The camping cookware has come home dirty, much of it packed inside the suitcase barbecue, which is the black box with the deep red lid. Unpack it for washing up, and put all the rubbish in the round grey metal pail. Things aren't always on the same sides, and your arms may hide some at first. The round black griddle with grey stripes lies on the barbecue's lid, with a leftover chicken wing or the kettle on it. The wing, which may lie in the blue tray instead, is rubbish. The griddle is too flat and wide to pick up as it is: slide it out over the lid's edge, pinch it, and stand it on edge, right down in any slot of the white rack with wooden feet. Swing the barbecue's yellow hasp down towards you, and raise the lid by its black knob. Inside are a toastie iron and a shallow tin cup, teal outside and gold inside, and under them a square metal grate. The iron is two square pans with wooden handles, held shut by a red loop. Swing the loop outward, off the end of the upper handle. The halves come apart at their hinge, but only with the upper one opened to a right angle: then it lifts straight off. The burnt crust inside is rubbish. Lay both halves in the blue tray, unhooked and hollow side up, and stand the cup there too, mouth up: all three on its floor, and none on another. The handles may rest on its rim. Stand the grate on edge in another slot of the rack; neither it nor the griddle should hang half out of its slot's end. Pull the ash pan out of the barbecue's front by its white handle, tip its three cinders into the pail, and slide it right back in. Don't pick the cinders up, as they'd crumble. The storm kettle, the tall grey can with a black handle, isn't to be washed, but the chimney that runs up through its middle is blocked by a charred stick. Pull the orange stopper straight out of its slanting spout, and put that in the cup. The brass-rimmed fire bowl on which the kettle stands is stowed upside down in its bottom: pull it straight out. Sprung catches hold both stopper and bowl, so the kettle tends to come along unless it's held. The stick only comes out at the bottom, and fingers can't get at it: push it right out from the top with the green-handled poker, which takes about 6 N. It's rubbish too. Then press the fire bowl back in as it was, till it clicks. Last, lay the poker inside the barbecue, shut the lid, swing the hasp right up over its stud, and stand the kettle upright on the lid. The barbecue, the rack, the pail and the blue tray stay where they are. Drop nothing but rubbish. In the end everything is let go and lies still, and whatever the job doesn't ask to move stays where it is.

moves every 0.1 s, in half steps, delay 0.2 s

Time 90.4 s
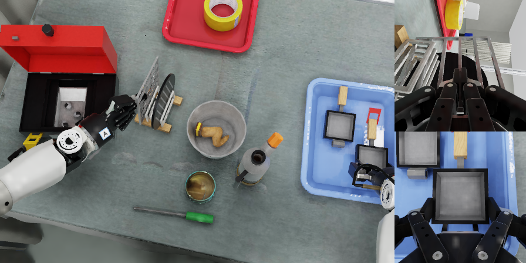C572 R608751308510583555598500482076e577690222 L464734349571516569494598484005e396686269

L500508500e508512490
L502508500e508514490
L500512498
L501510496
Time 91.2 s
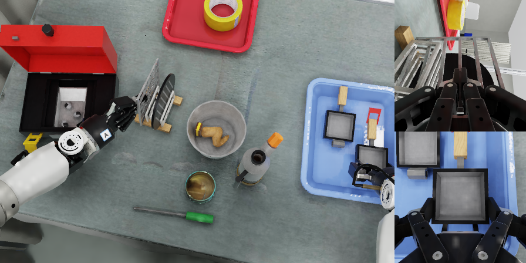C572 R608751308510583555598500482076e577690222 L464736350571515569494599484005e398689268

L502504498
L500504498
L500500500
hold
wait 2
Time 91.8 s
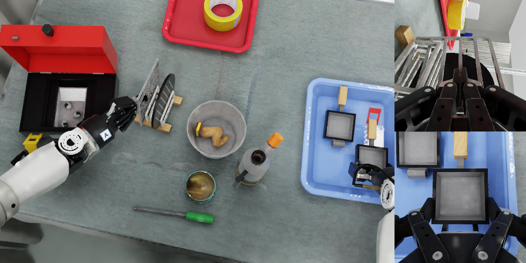C572 R608751308510583555598500482076e577690222 L464736350571516569494598484005e398689268

R500516500
R500532502
R500542500500502502490
R500540502
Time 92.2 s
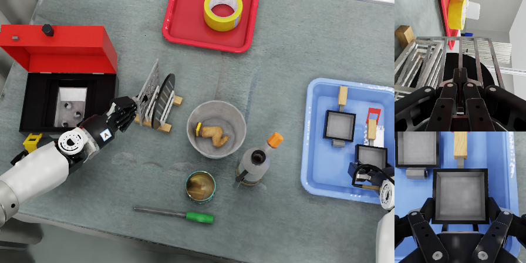C572 R608753308510583555598500482076e576690223 L464736349571516569494598484005e398689268

R500528500 L500500500502500500514
R498514500 L500502500502500500513
R500504500502500500514 L500504500500500498510
R500502500500500500511 L502506500
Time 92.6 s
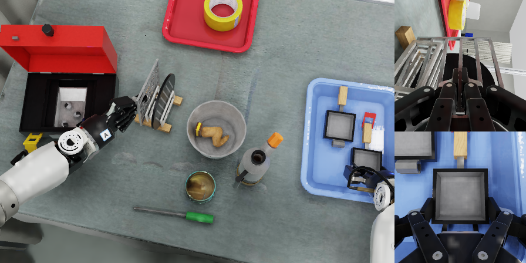C572 R608760309510583555598501481076e575690226 L464736350571516569494598484015e398689268

R500502498500500500509 L492506502491496504500
R502502498 L486502503481492508500e472492492
R500494490 L476490503475490509500e457482490
R499484484 L471482500473488510500
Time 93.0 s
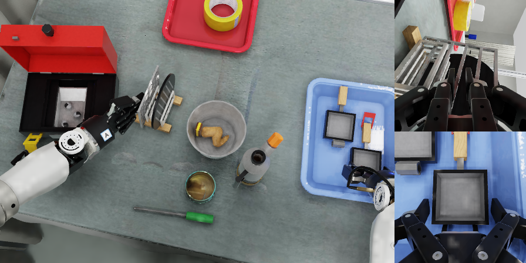C572 R608760309510582556598501481085e575690225 L463738350569521569492597478017e397688268

R500466469 L467462486487494509500
R498452460 L465442477
R465454450498494498500 L455472460513498522517
R431462445498488498500 L453506449519498541517
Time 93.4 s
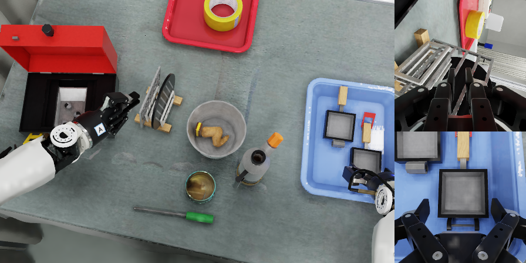C572 R606754306510582556598502481085e576692219 L458733348564535569487593465017e387683266

R398474443498482498460 L457524439519500545512
R384482442498480498460 L458520443519498545500
R373486447498478500460 L457522441519498545500
R369490447498478500476 L459520441519500545500
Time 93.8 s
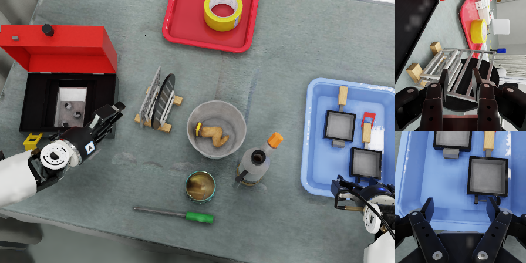C572 R591746297505582557600500490065e575695204 L449733338552541575462590477034e377678261

R368490452498478500488 L456524444518498545500
R366490454498478500500 L457524448519498545500e485506468
R365492460498478500500 L453528452519500545500e490512469
R364494465498480500500 L450532455517498543500
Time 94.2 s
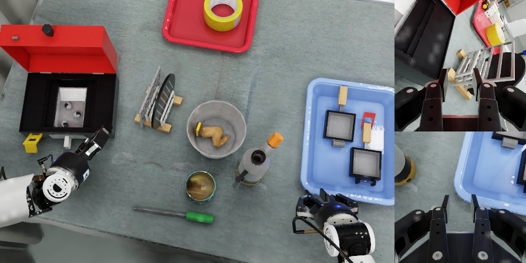C572 R565742288497582557600500506033e569698194 L440737327535544582433574489034e373676257

R362498473498480502500 L448532458518498545500
R359500480498478502500 L448532458519498545500
R360510496498478502500e429530521 L450534465519498545500
R362514512500478502500e423530534 L449538472518498545500
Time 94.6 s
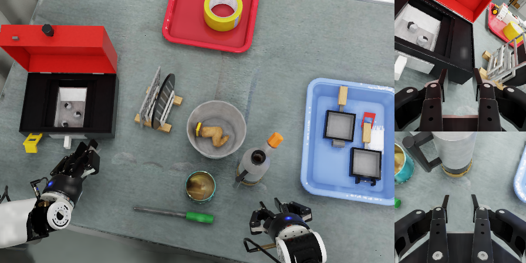C572 R537741282489583555598499521032e560702192 L429742319519540589412548497034e372678252

R362522524500478502500 L449538490517498543500
R366526532500478500500 L447540503517498543500
R390522531500482500500 L457534509516498536500e523532483
R411516524500486502500 L469528506512500528500e520530479
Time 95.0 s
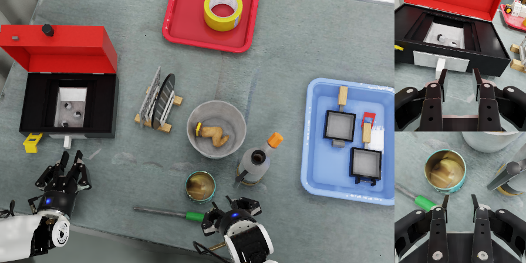C572 R510745285480583552593500536032e547707199 L418748316506531595401517501034e374682249

R454508514500492500500 L482518500505498515500
R485500505 L493510497
hold
hold
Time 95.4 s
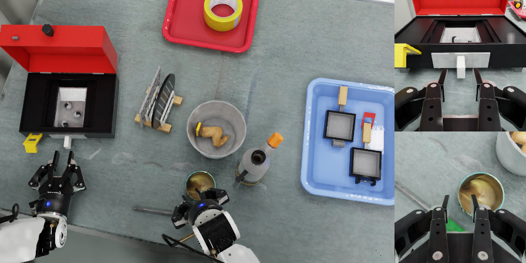C572 R495748289476583550590500544032e538709206 L413753317501525597400500501034e377687247

hold
hold
L502504518
L503508534
L503506544
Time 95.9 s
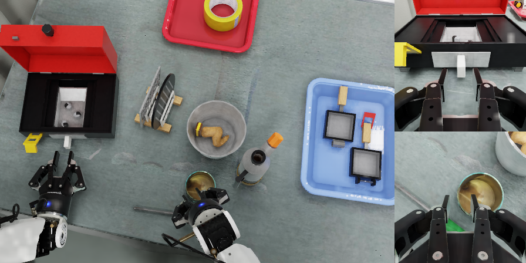C572 R495748289476583550590500544032e538709206 L412753317500525597400500500034e378687247

L505508544
Re518498510 L504504530
Re521496512 L503500516
L501500506500502498466
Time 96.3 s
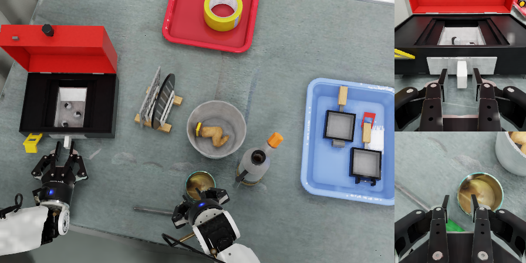C572 R495748289476583550590500544032e539709207 L412755325500525597400500500034e380688250

L503500505500502498466
L501500504500500500478
L498500502500500502488
R495518503 L498500502500500500488
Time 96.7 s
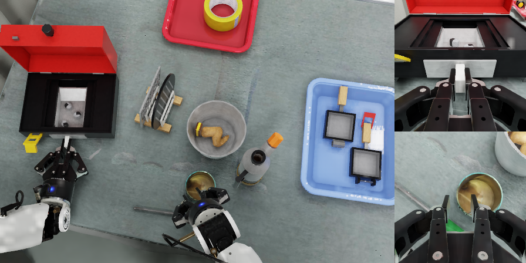C572 R496748289476583550590499544032e540708208 L413755326501525597400501501013e381688251

R492534512 L498500502500500500488
R488542513 L498500490
R485538515e499498523 L498500480
R490524510e506498521 L498500462
